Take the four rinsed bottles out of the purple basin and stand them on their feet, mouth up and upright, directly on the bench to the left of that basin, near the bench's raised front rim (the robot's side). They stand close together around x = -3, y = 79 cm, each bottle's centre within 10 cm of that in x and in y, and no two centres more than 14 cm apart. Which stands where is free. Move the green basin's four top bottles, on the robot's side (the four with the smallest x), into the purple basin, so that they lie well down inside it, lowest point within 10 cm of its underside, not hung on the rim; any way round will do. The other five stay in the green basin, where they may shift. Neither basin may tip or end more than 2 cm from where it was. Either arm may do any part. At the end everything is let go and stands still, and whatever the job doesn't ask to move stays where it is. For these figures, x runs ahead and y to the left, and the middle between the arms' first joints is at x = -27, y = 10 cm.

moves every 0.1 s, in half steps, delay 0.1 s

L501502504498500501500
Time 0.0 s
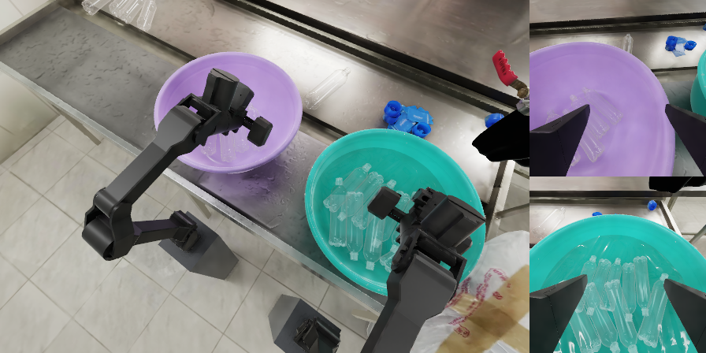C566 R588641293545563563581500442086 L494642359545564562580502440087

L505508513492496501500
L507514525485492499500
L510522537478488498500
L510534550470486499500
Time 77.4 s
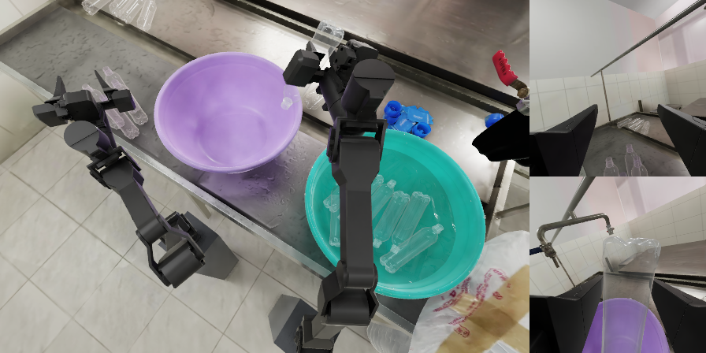C566 R529591363479500598590539520049 L397610362465467588589517542069

L519486478
L509494490
hold
hold
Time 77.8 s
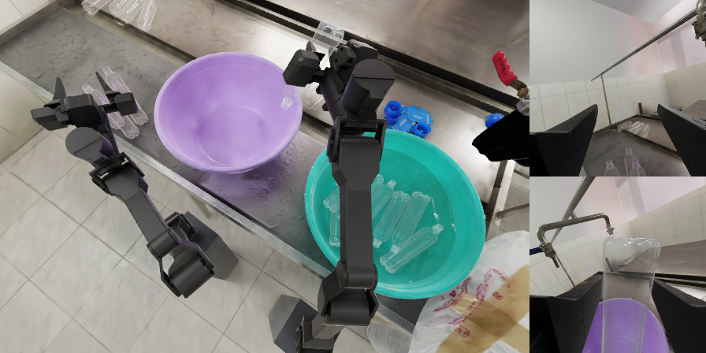C566 R529591363479500598590539520049 L400607358466465587589518542069

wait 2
L504500505
L518500514498508501500
L538502526497518499500
L557502538495526498500
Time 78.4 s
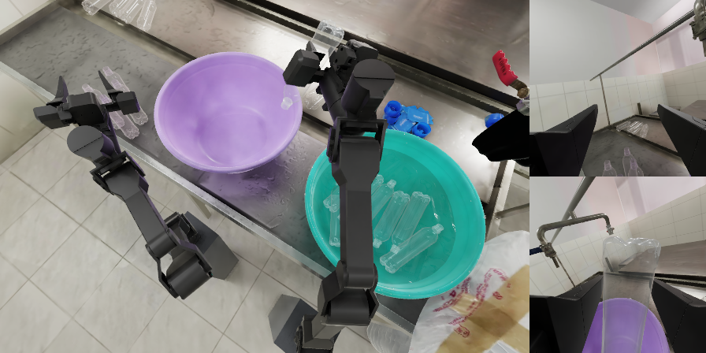C566 R529591363479500598590539520049 L402607359468466588590518539069

L578502550494534496500
L598504551492540495500
L615504549492546495500
L632504544490550495500
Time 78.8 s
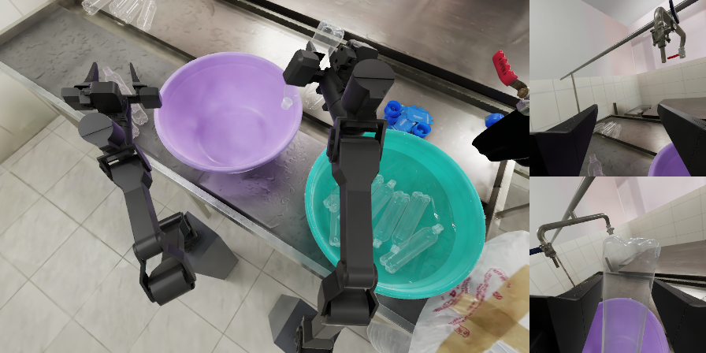C566 R529591363479500598590539520049 L420608369490471595597517515069

L648506534488552496500
L660508521488554496500
L665508506487556499500
L669506488487558500500
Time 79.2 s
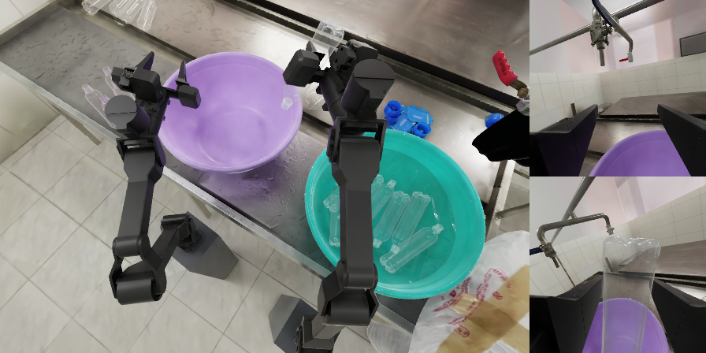C566 R529591363479500598590539520049 L451609375526478594596514477069

L665508472487556500500
L661508457487556500500
L648506444488552502500
L632506437491548504500
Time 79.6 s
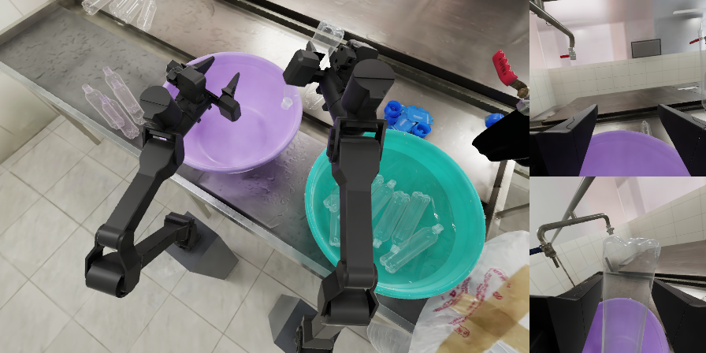C566 R529591363479500598590539520049 L484611368560486579580511441069

L614506434491542504500
L594506437493536503500
L575506444495530504500
L552504457497522503500
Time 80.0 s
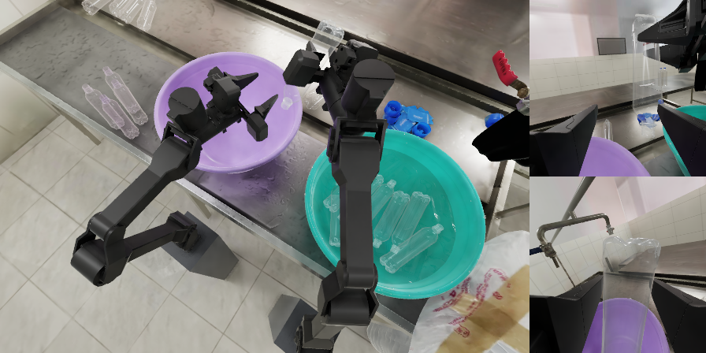C566 R529591363479500598590539520049 L506612355580492559560509420069

L531502474496514501500
L513502489
L504500499
hold
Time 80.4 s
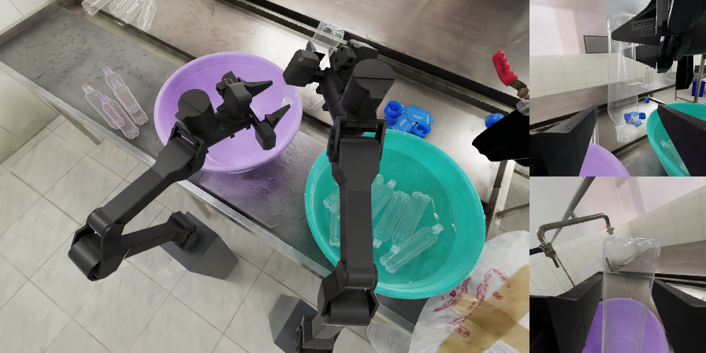C566 R529591363479500598590539520049 L511612350585494552553508415069

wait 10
L508498505500500500506
L516496513500498500506
L521494516
L518494514
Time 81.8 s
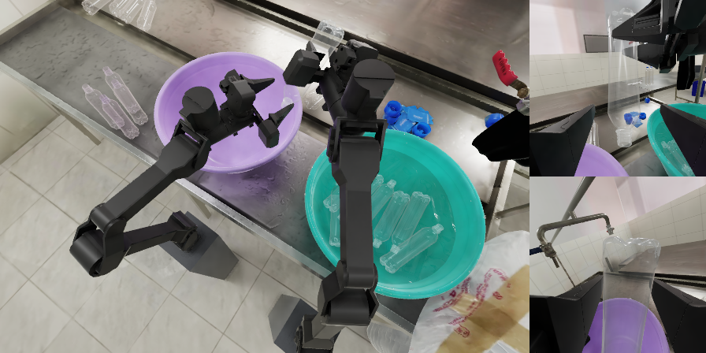C566 R529591363479500598590539520049 L514612352585494553553508416075

L515496511
L514496510
L514498510
L514498508
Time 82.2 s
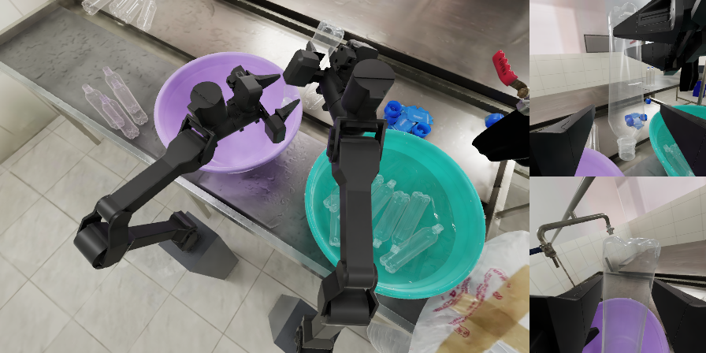C566 R529591363479500598590539520049 L517612354585494553553507416075

L512498508
L511496507
L508496505
L508498505
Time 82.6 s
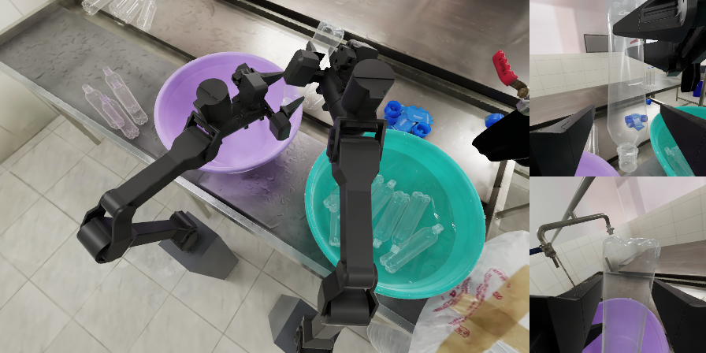C566 R529591363479500598590539520049 L519611355585494553553507416075

L508498505
L508498505
L508496505
L508498505
